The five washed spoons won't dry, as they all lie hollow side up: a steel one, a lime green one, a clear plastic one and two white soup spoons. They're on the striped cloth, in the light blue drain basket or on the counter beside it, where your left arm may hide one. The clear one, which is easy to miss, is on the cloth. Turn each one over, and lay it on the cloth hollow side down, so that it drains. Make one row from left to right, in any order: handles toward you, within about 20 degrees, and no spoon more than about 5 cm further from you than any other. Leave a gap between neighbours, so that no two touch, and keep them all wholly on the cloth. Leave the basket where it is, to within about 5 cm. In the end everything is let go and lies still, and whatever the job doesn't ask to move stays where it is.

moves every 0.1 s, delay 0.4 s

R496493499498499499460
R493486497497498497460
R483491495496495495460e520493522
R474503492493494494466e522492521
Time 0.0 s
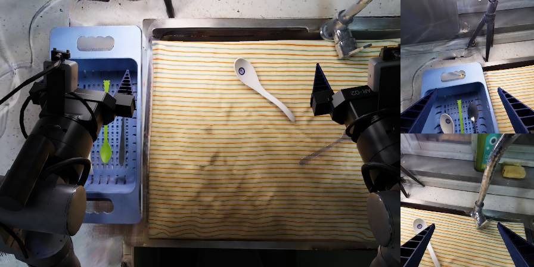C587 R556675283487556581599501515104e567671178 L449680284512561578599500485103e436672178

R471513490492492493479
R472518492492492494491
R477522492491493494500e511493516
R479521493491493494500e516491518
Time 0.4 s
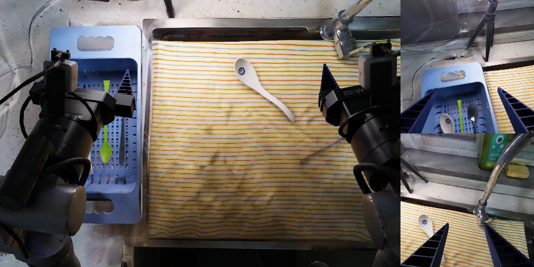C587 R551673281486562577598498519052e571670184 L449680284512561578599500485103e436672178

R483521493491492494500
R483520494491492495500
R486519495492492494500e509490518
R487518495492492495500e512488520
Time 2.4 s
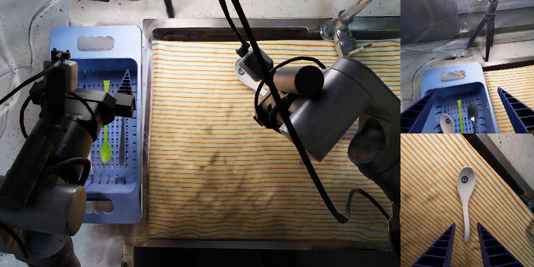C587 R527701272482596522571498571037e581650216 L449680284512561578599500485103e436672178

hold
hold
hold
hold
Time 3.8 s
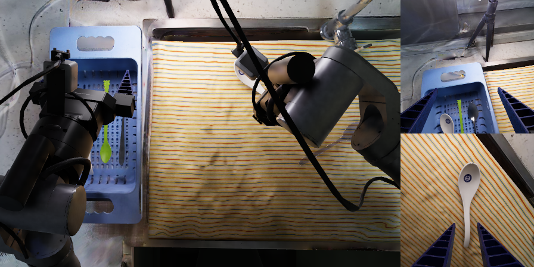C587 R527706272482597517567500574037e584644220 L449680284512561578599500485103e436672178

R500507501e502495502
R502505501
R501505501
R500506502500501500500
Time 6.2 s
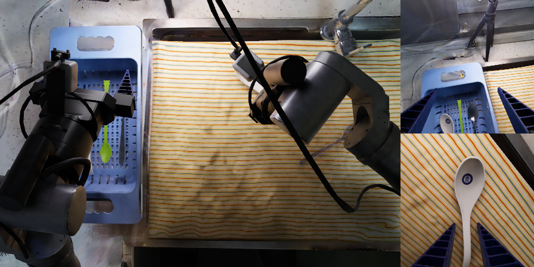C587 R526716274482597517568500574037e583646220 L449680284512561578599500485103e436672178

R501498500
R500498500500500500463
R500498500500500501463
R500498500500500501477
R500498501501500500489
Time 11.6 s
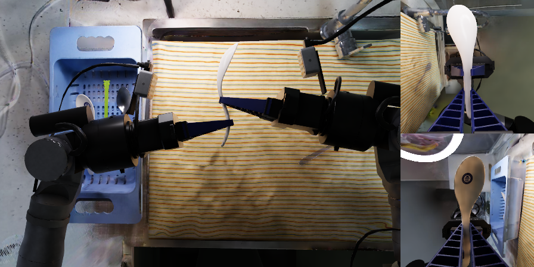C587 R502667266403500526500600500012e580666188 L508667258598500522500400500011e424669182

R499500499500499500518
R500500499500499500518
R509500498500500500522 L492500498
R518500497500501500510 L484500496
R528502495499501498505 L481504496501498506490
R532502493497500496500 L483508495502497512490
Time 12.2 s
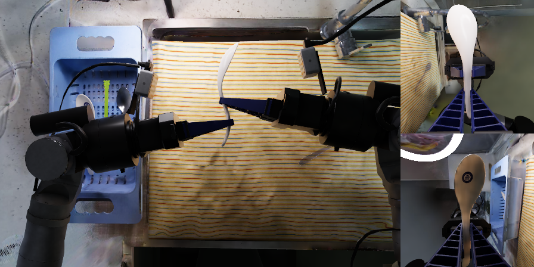C587 R502667266403500525500600500021e581666187 L508668258598500522500400500011e423668182

R535505492492501491500 L486510494503496516490
R534507491490501487500 L488513494503496518490
R534509491490501486500 L492515493503497518490
R533510491489502486500 L495517493503497518490
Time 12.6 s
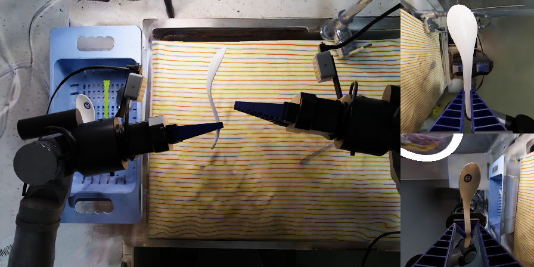C587 R510668263403502525502600498036e585665185 L503669256597506523506400499011e420667180

R532513491489503485500 L498517493503498518490
R531514491490502485500 L499516493503498518490
R531516490490503486500 L500516494503499519490
R531517491489504486500 L502516494502500519490
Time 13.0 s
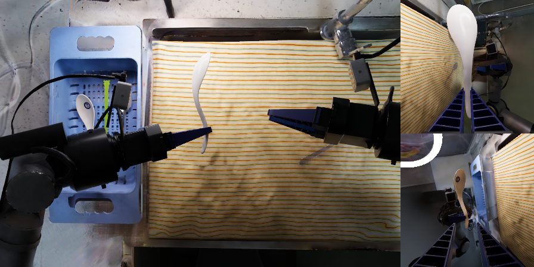C587 R522670260405520525516597485036e595660182 L498674255592526529529404497011e412664176

R528518491489504486500 L502516495502500518490
R526518492490504485500 L502516495502500518490
R523520491490504485500 L503517495501501519490
R521519492491505486500 L504516495500501519490
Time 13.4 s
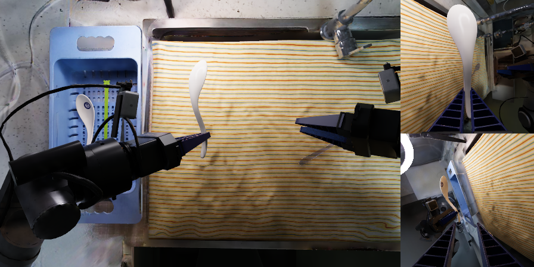C587 R536677255414546523537586465036e606651180 L497683253578552535557418495011e408661178

R517519493491505486500 L504516496500501519490
R515518495491505485500e504492507 L504517496500502519490
R512516496491505485500 L503517496499502519490
R510515497492506485500 L502518497499501519490
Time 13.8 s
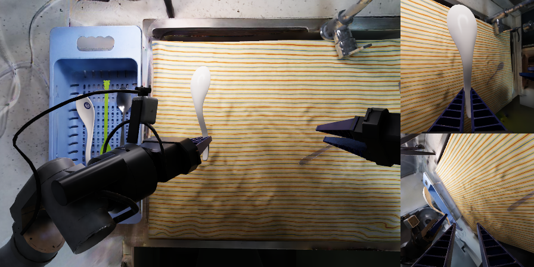C587 R547685252428566520550570450036e612644179 L497691252560571537578438495011e412662185

R509515497492506485500 L502518497498502519490
R507513497493506485500 L502519496497502519490
R506512498494506485500 L501519499498501519490
R504512498494506485500 L500519499497502519490e525486533
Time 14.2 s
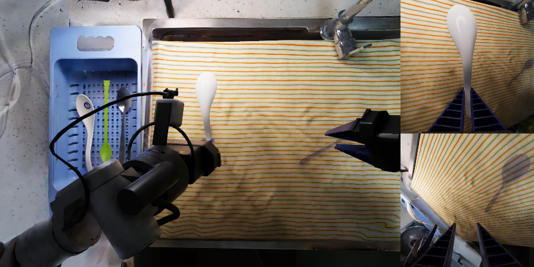C587 R553693250445583515558550435036e614641182 L498698251538585536592462494011e421663197

R503511499494507485500 L499519499497502515490e515485529
R501510500494507485500 L497518501499501511490
R501509500495506485500 L498518499499500505490
R501509501495507485500 L498516500e496494506
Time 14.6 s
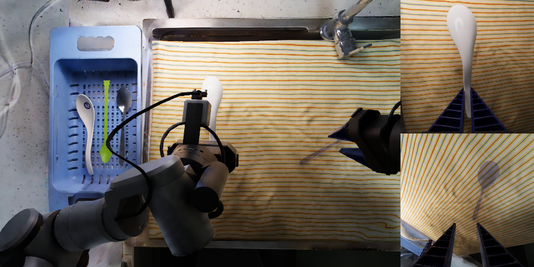C587 R557699248467594509559528424036e614639189 L499706250514593533599488493011e432662208

R501508501496506488500e491493524 L498510500499500501519e493491510
R501508501498504491500e496489520 L497503501500500501519
R504505501499502495500 L499499500500500500514
R502502501 L498497500
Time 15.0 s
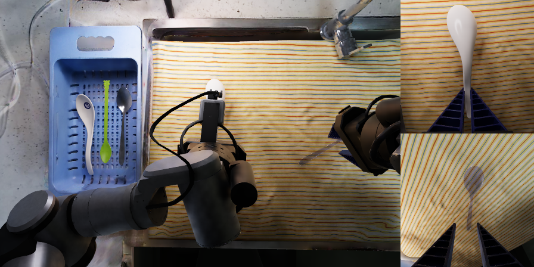C587 R558704248489599503554508416036e610639198 L499713250504595531600499492011e437658214

R502500502 L499491499e496487514
R501500502e505487506 L498485500e496482518
R501500502e506485507 L499489502
R503500501 L499491501
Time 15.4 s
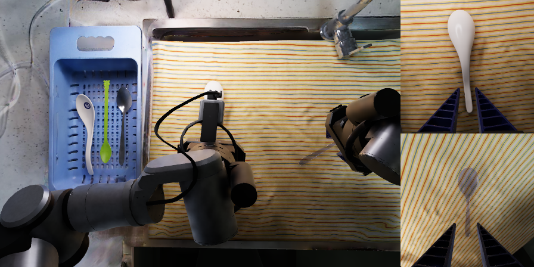C587 R558706247500600500551500414036e607637205 L499714250503595531600499492028e435656217

L498490500
L499489501e497482515
L499491500e496478518
Re504488505 L498492502
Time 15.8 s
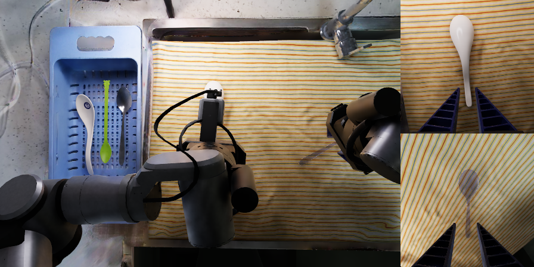C587 R558706248500600500550500414036e608634206 L499710250503595531600499491028e434651221

Re503487505 L500494500
L499495500
L499494501e498480513
L499494501e497476516
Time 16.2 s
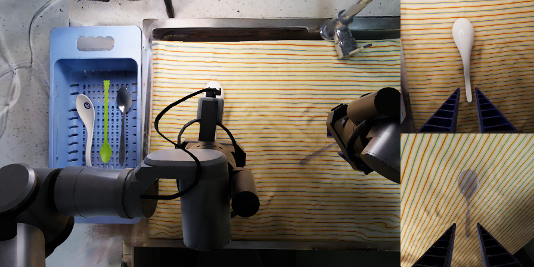C587 R558706248500600500550500414036e609634206 L498706250503595531600499492028e433646226

L497496503
hold
hold
hold
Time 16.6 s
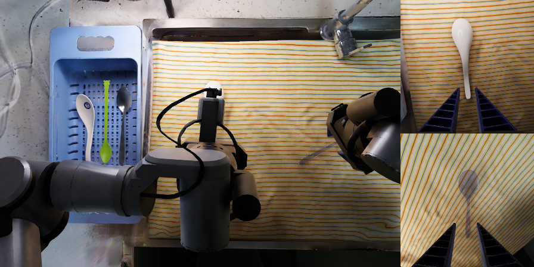C587 R558706248500600500550500414036e609632207 L499705249504595530600499492028e433643228

hold
hold
R503508500
R505514499500501500500
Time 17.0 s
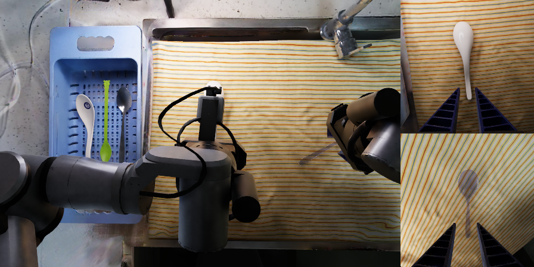C587 R558706248500600500550500414036e610631207 L498704250503595531600499492028e433640230

R507516498
R504512498500501500500
R502510499
R500509499
R500508499
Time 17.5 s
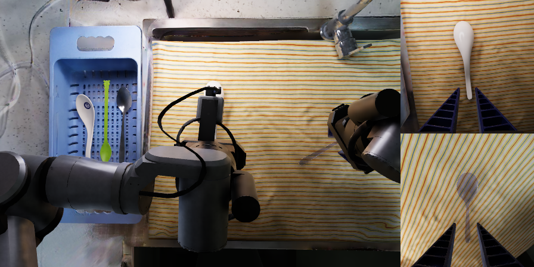C587 R560709248500600500549501413036e610632206 L498704250503595531600500492028e432640230

R500507499
R500506499
R500506499
R500506499
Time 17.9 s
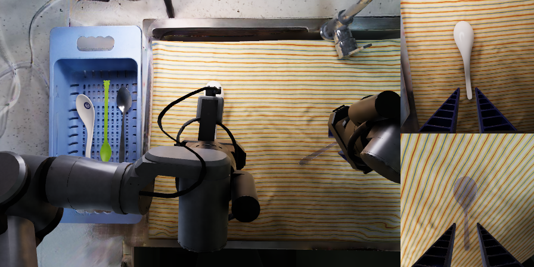C587 R560713248500600501548501413036e610633205 L498704250503595531600500492028e432640230

R500505499
R500503499500500499463
R500502500500500499463
R500501499499500500477
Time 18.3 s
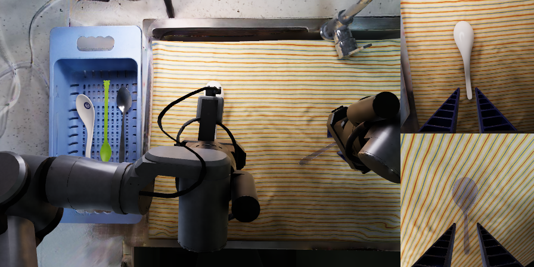C587 R560715248500600501548501413036e610634205 L498704250503595531600500492028e432640230

R500500500500500500495
R500500500500500500495
R500500500500500500495
hold
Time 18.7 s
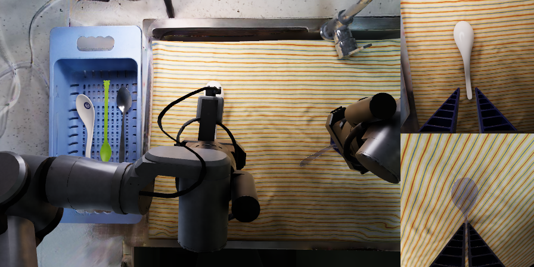C587 R560716247500600500548500412006e609635205 L498704250503595531600500492028e432640230

hold
R499492499 L500500500500500500509
R499483499 L500500500500500500509
R496472503501499502495 L500494500500499497506e493486506
R492466505502499504495 L500487500500499494500e485482506
R493473505502499504495 L500488502500500495500
R488476505503498506495 L501490501499499492500
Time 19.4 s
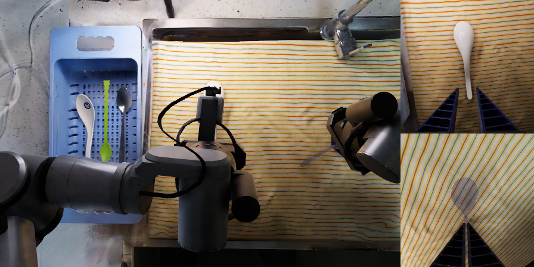C587 R561715247500600500548500412006e610634205 L498704250503595531600500492033e432639231

R481473506503498509495 L500488502499498488500
R478470508504498511495 L498488502498497488500e471493491
R476473510505498512495 L499487502498497486500e469493488
R473476510505498513495 L499485503498497484500
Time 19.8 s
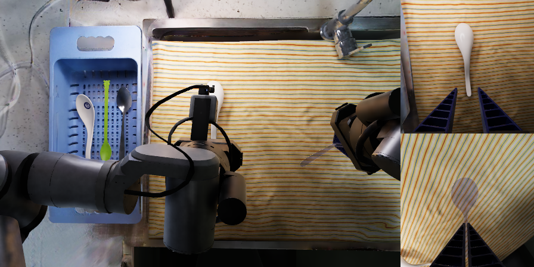C587 R558704248495600501549503413006e612629205 L498700250509595530599492493037e427635231

R480484506503498510495 L498489501498498489500
R480486507504498511495 L498488502497497488500
R474484508505498514495 L499485503495497483500
R471483509505498516495 L495483506495496482500
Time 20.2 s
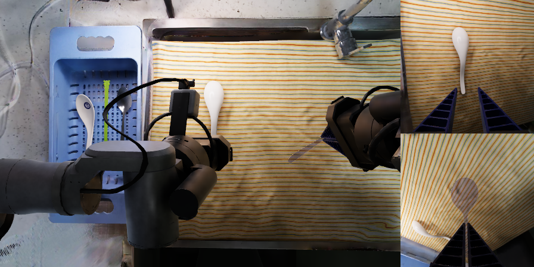C587 R550694251481598506550514414006e613627205 L497695251524593528597476497037e417632228

R470484508506497516495e496517492 L495482506495496482500
R472486509506498516495e495519491 L495483507494496483500
R474487509506498516495 L494483508494496483500
R477489509505499516495 L494483508493497483500e486502477
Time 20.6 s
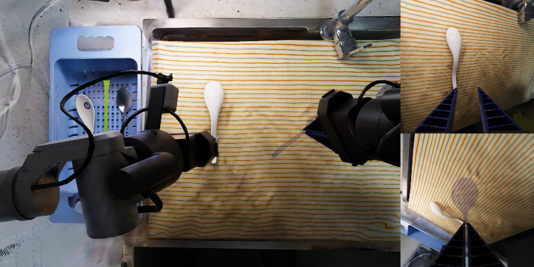C587 R539686254461592511548530418006e614629202 L497689251544586523589454503037e403630219

R478490508505499516495 L494484508493497483500e490506480
R481491508506499516495 L495483510492497483500
R483492507506499516495 L494484509492497484500
R485493507505500515495 L496484510492497484500
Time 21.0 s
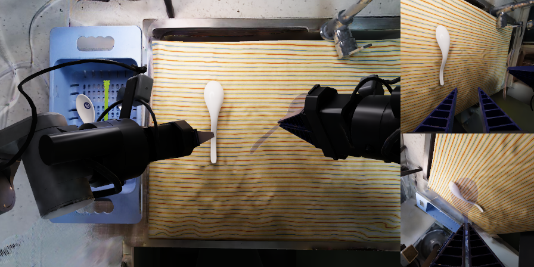C587 R527680258441579517543548424006e612636199 L495681253564574517574433511037e394628210

R485493507505500515495 L497484509491498483500
R486493506506500516495 L500484509490499484500
R488494506506500516495 L502485510490499484500
R490495506506500515495 L507488508491500484500
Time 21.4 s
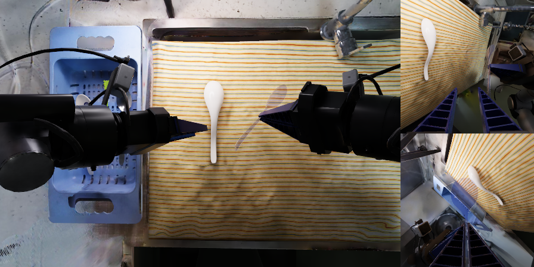C587 R518676260424561521532564430006e609643194 L494673255581558511555419521037e391631204

R491495506506500515495 L510493506490501485500
R492496506505500516495 L512497503489502485500
R492497505505501515495 L512500503490502485500
R493497505505501515495 L511503502492501489500
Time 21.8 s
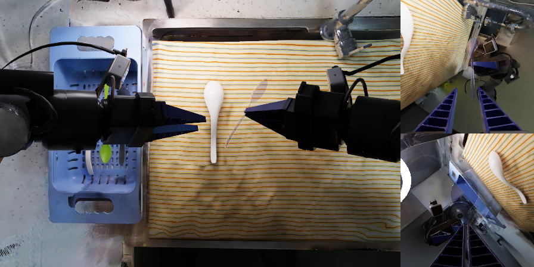C587 R512673262412540524518577438006e603652189 L495666257592538504535412533037e395638203

R494497503505500515495 L510503501495500493500
R498500504503501509495 L506501501498500497500
R498500503501501505495 L505502500
R497498503502500505495 L506502501
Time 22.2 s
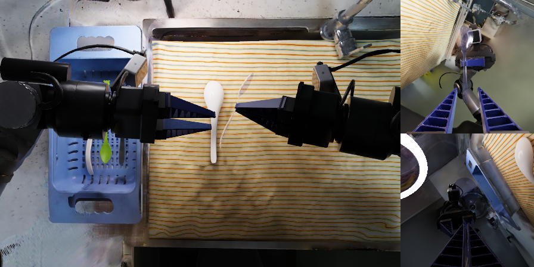C587 R508671263405517527500585447006e594660186 L500665258598517496517413545037e403647205

R497498502502500505495 L506502500
R499498503 L506501500
R500499502 L506501500e506505500
L506501500e506505500
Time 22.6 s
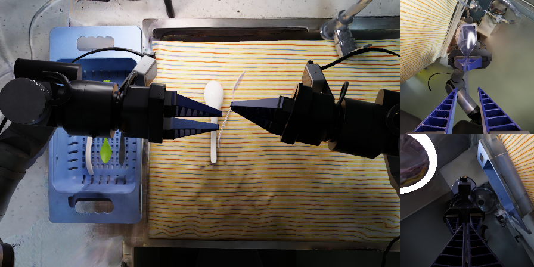C587 R506670264404503527489587451006e588664185 L503665258599513496514413548037e406649205

L503500501500500499463
L502501501500500500463
L501501501500500500477
L501500501500500500493
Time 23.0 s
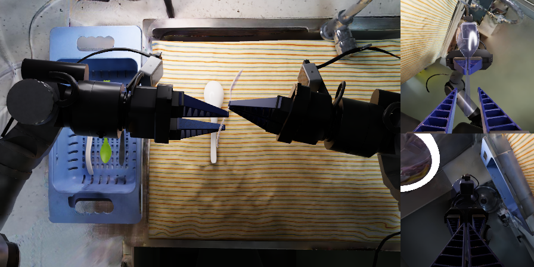C587 R505669264404500527486587452006e586664186 L506665258599513495514413548037e408650205

L501501501500500500493
L501501500500500500493
hold
hold
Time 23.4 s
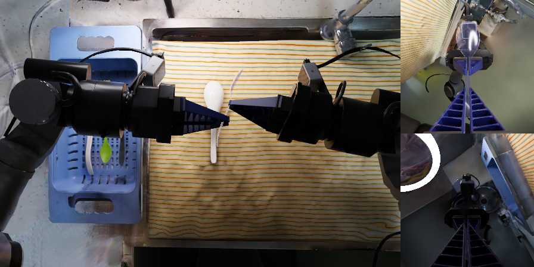C587 R506669265404499527486587452006e586664186 L506666258599513495514413548008e408651206

R500500500500500500524
R500500500500500500524
R506500498500500500526 L492499500
R511500497500500500511 L484498501
R516501496500500499505 L479501502503498505493
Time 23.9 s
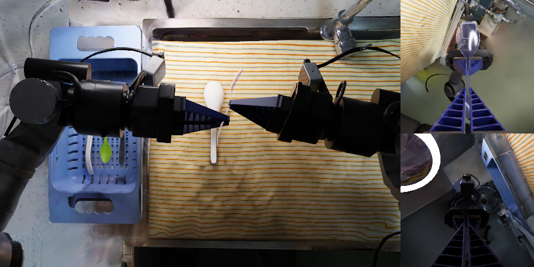C587 R506669265404500527486587452009e586664186 L506666258599513495514413548008e408651206

R517501496 L479504501505497509493
R517501496 L480505500508497512493
R517501496 L482508499509497515493
R516501496 L484511498509498515493
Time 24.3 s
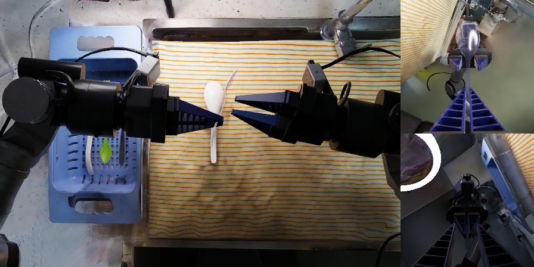C587 R508669264404499527486587452036e587664185 L503666258599514495515413547008e406650205

R515501496 L486513497509499515493
R514501497 L487515497509499516493
R513502497 L489515496509499516493
R512502497 L490517495508500516493
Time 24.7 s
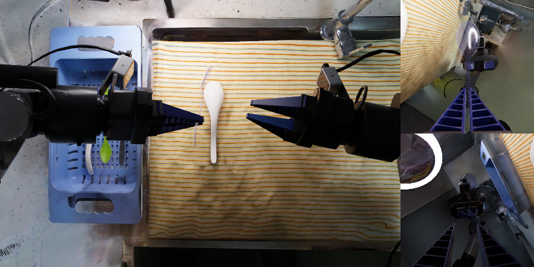C587 R514669262404500527487587452036e590663183 L495669258594533503530412538008e398643202

R511501498 L491517495507500516493e493488500
R510501498 L493517497508501516493e496490503
R509501498 L494516497508501516493
R509502498 L494517496507501517493
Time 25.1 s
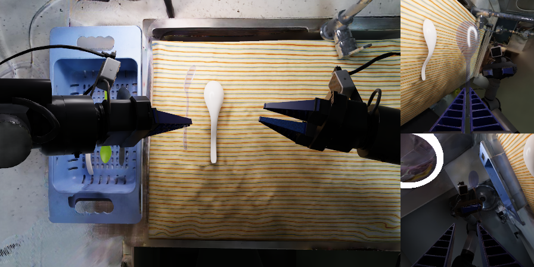C587 R519669261404500527487587453036e592662182 L489676258584553510549417527008e392635200

R508501498 L495517496507502517493
R505501499 L495518495506503517493
R503501500 L495518496505503517493
R502501500 L497518496505503517493
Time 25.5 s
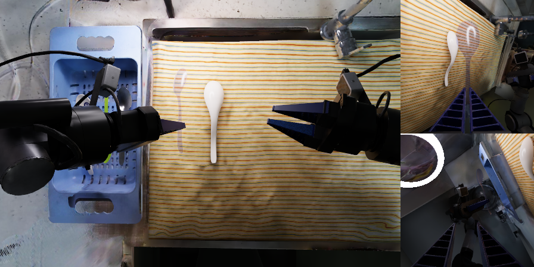C587 R522669260404500527487587453036e593661181 L486684257569571518568429519008e390631202

L497518497505503517493
L497519497504503518493
L497519497504503518493
L498518497504503517493e526516518
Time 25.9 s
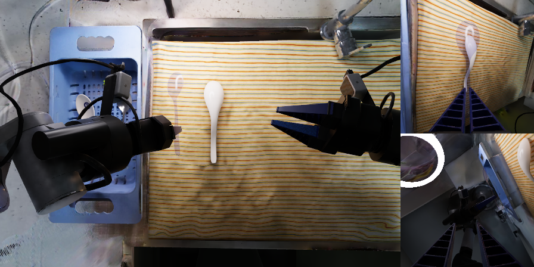C587 R524669259404500527487587452036e594661181 L483692256549584523584448511008e393630207

L498519497503503518493e529516518
L498519499502503518493
L497519500502503517493
L497519500501501513493
